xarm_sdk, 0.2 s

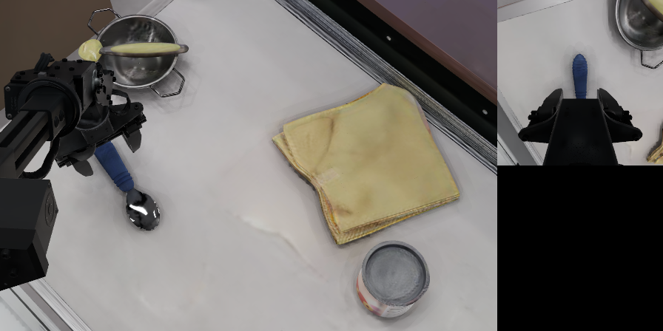R 246 202 54, 4 3 -100, 96 -29 3, 46. Camera 96 -135 790, 30 27 -92, 67 -74 0
arm.set_servo_cartesian([246.5, 201.7, 53.8, 178.5, -2.2, 73.3])
arm.set_gripper_position(705)

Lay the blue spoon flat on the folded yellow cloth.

arm.set_servo_cartesian([243.4, 197.7, 48.7, 179.1, -1.6, 72.5])
arm.set_gripper_position(698)
